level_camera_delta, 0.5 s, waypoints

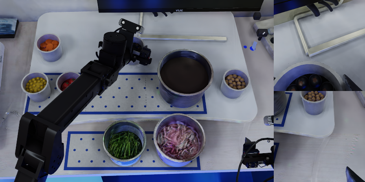R 320 725 283, -7 65 76, 100 0 8, 87. L -4 802 640, 37 46 81, 91 0 -41, 78. Camera 857, 1 86 50, 100 -1 0

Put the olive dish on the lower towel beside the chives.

R500500500500500500501 L491470489499499500477
